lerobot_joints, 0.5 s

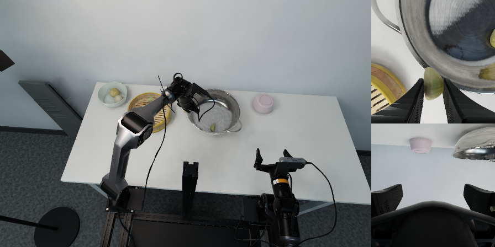R joints -1 2 -1 1 17 -4, 186 -297 187, 97 1 -25, -3 100 -4, 99. L joints -32 120 -102 -1 63 6, 412 55 120, 20 -9 -97, -60 -80 -5, 22. Camera -188 26 981, 52 3 -86, 8 -100 1
{"right_j1.pos": -1.1, "right_j2.pos": 2.4, "right_j3.pos": -0.7, "right_j4.pos": 1.5, "right_j5.pos": 16.6, "right_j6.pos": -3.8, "right_grip.pos": 100, "left_j1.pos": -32.3, "left_j2.pos": 119.9, "left_j3.pos": -101.6, "left_j4.pos": -1.2, "left_j5.pos": 62.7, "left_j6.pos": 6.3, "left_grip.pos": 22}

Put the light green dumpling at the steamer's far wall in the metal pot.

{"right_j1.pos": -1.1, "right_j2.pos": 2.4, "right_j3.pos": -0.7, "right_j4.pos": 1.5, "right_j5.pos": 16.6, "right_j6.pos": -3.8, "right_grip.pos": 100, "left_j1.pos": -41.0, "left_j2.pos": 134.1, "left_j3.pos": -114.0, "left_j4.pos": -2.7, "left_j5.pos": 61.8, "left_j6.pos": 1.1, "left_grip.pos": 12}
